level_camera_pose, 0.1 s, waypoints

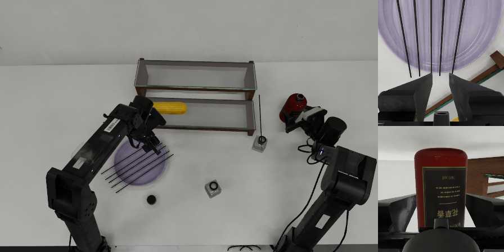R 389 840 522, -42 19 89, -91 0 -43, 69. L -157 828 372, 14 99 10, -63 0 78, 25. Camera 906, -2 88 47, 100 2 0
R597710380458519589409500457069 L461707343514599510437500578025

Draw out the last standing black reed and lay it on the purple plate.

R597710380458519589410500457028 L477702345531592524429505571024
